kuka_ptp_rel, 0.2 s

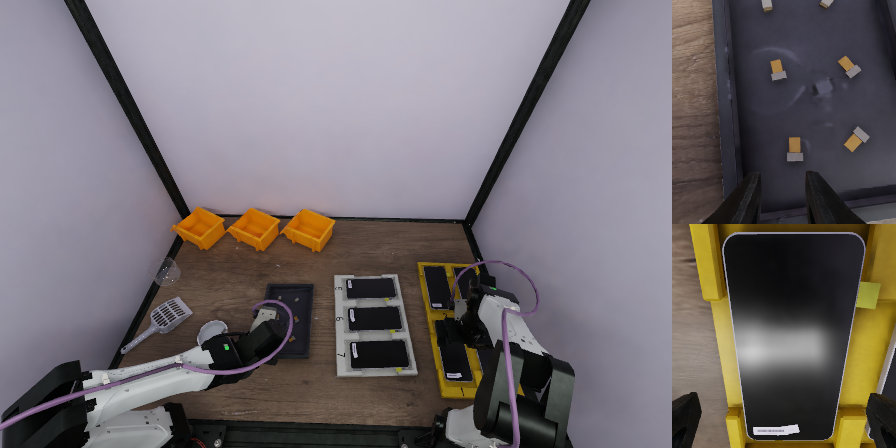R joints -20 86 53 -56 -1 -19, 228 -384 63, 1 1 -100, -2 -100 -1, 88. L joints -53 74 34 -23 -26 -39, 227 135 65, 60 -5 -80, -11 -99 -2, 23. Camera -83 -48 859, 69 0 -73, 2 -100 1

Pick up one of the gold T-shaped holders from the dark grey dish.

R: PTP_REL {A1 -0.02, A2 0.04, A3 0.08, A4 -0.09, A5 0.01, A6 0.02}
L: GRIP(21.7)
